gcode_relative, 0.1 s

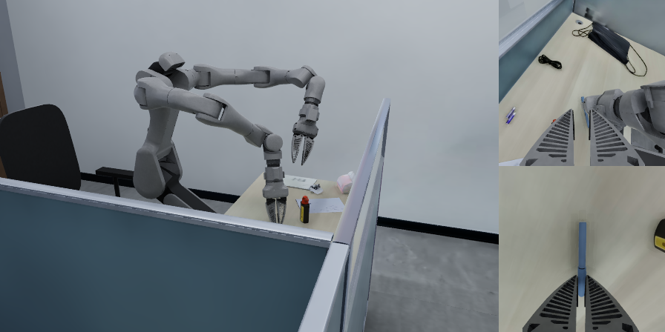R 530 -135 34, 16 -26 -95, 86 50 1, 12. L 581 -20 280, -4 -59 -81, -92 -29 26, 28. Camera 972 -1663 869, -32 88 -34, 94 35 0

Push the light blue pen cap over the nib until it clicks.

T1 G91 G1 X-1.2 Y-1.8 Z-3.3 A-0.1 B0.1 C0.0 S0.0
T2 G91 G1 X-2.5 Y0.1 Z-3.2 A0.1 B0.5 C0.0 S29.4
